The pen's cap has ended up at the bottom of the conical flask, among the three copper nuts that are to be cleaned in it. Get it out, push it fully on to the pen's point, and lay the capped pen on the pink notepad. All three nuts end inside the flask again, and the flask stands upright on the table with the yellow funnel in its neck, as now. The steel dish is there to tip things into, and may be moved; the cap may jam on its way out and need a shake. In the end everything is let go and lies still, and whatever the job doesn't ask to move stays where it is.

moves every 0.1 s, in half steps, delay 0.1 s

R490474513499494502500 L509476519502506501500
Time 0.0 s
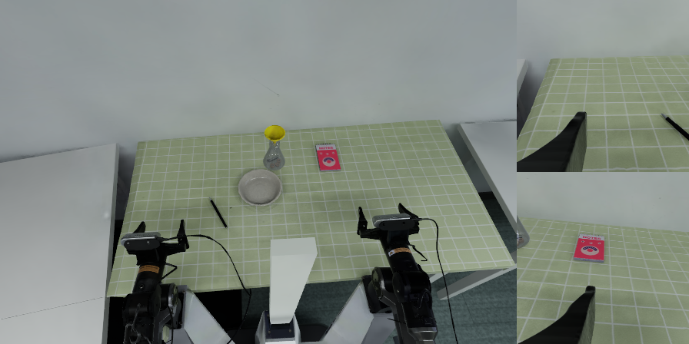C555 R579691352500526597599490503101 L429690343495525597600501504101

R477448527497488503500 L518450537504510500500
R456414557497480505500 L534420571509518500500
R443390580499476506500 L548402597514522498500
R428396603499474506500 L564410620515526496500
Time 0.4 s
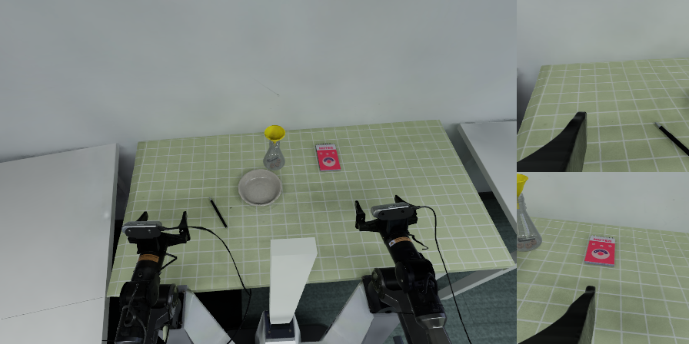C555 R575685357492531595599492511101 L432684350502526597600502498101

R418408616499474506500 L574424631515526496500
R404434623497474505500 L587450635515526496500
R396452624497476505500 L597470633515526496500
R388474622498478504500 L608496625515526496500
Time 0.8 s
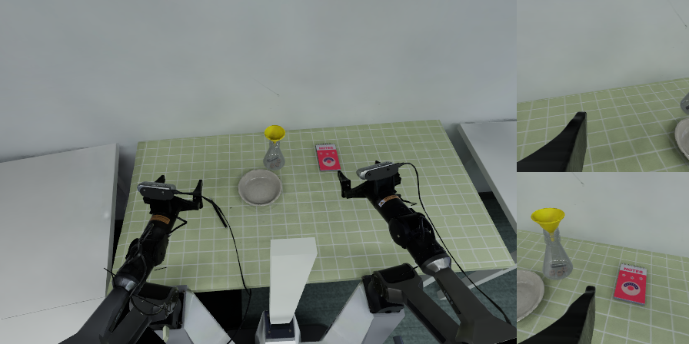C555 R559672378475535590596495529101 L446675374518521596598502481101

R384490618500480504500 L616512615513526495500
R376508610500480504500 L620534602513526495500
R373522604498480504500 L624550590511526494500
R374532592498480504500 L626562571512526492500
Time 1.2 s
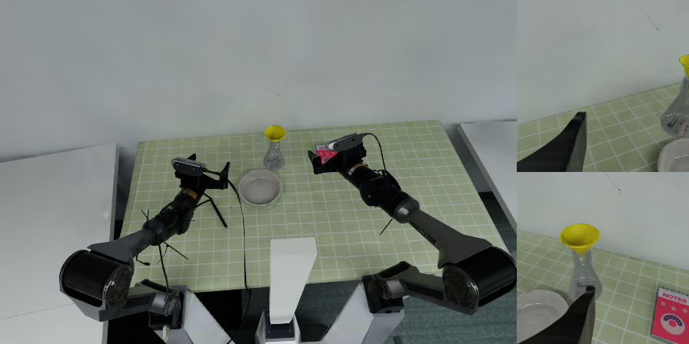C555 R541674394465539585592499539101 L463681390530519594595502469101

R376540582500480504500 L627574559512524492500
R395542561501482503500 L622584541510524492500
R409538548501486503500 L615588527510522492500
R443518529504492502500 L595578513505520494500
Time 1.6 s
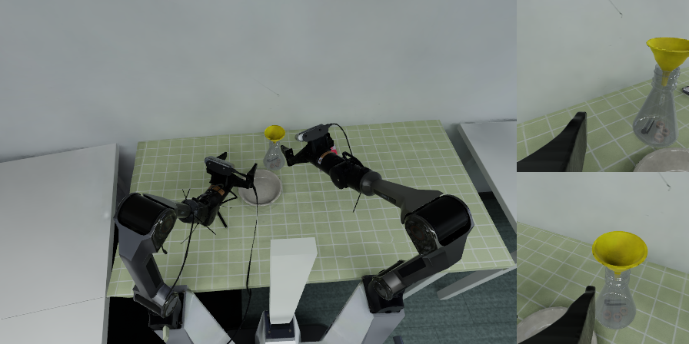C555 R523683407456542580588502548101 L483697400543515589590502456101

R470500517505496503500 L580568504502516496500
R489490510505498503500 L549536498502510496500
R494488508505498503500 L527512499502506496500
R494490508 L511496501
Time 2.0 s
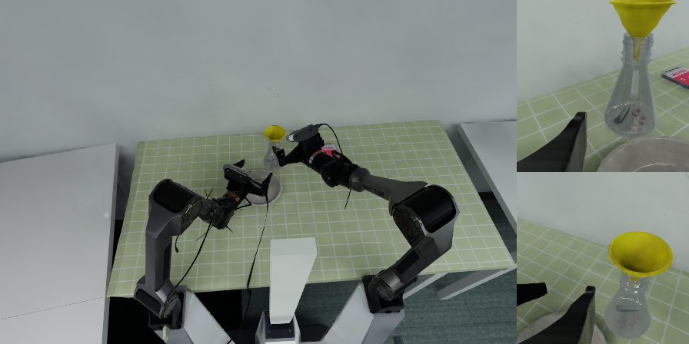C555 R518686408454542578587502550101 L493708401550515585586502449101

R492490507 L508492502
R495492506 L506494501
R498494504 L506494501
L504496500
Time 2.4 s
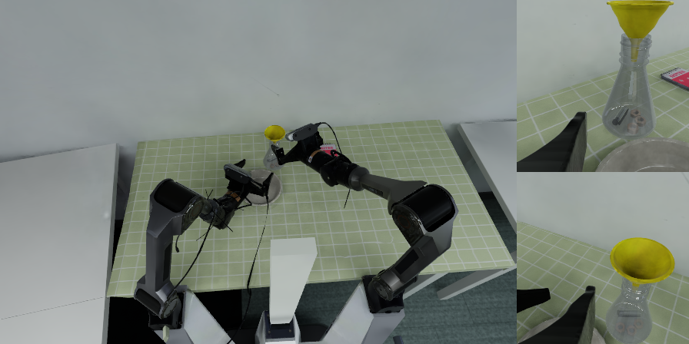C555 R517685409453540579586502551101 L494708401550514585586501449101

L504498500
L503500497
hold
hold
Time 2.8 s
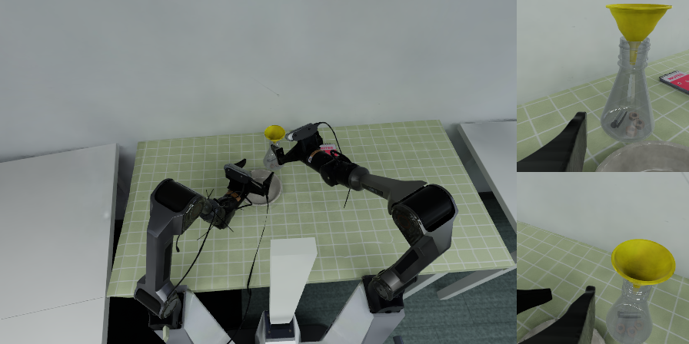C555 R517685409453540579586502551101 L495707401551513585586501449101

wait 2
R485510522
R470518541
R459528560501500498495
R455532565503500499495
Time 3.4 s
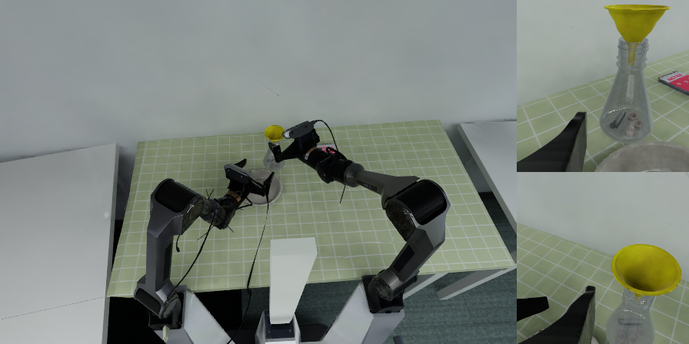C555 R514687415453540579586501551099 L495707401551513585586501449101

R459530560503500499492
R462526553502500501493
R475514530500500500492
R485506513500500500492
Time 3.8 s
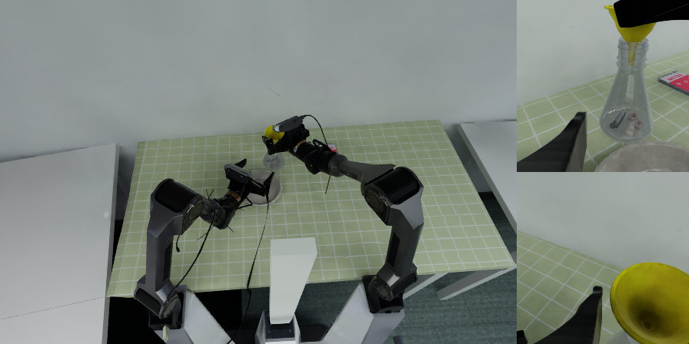C555 R508692425454539579587501550088 L495707401551513585586501449101

R493500501500500500492
R495502497498498499492
R495502496498498499492
R495502496498500499492
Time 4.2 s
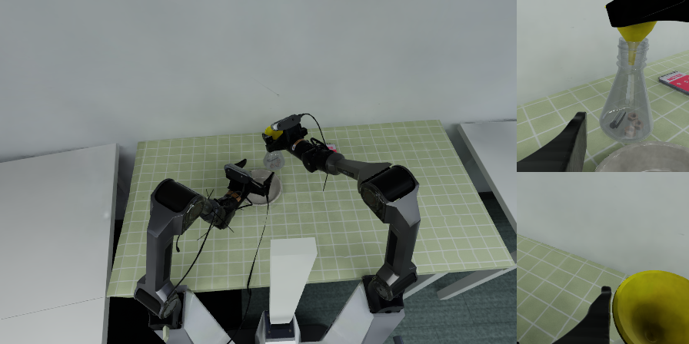C555 R508692426453539580587501550076 L495707401551513585586501449101

R498504495498500499492
R497504497498500499492
R501504498498500499492
R501504498498500499492
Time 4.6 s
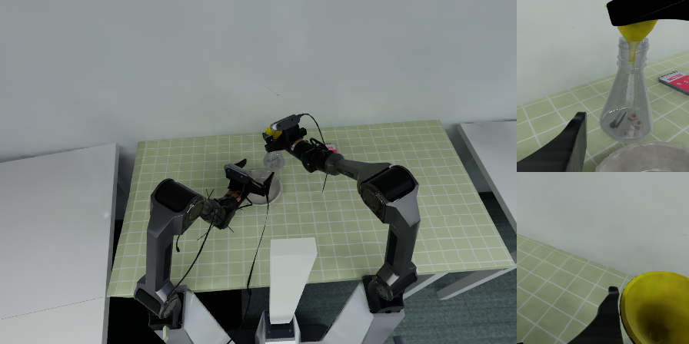C555 R507692425453539580587501550069 L495707401551513585586501449101

R501504498498500499495
R501502498498500499495
R501474498498500499506
R502442496
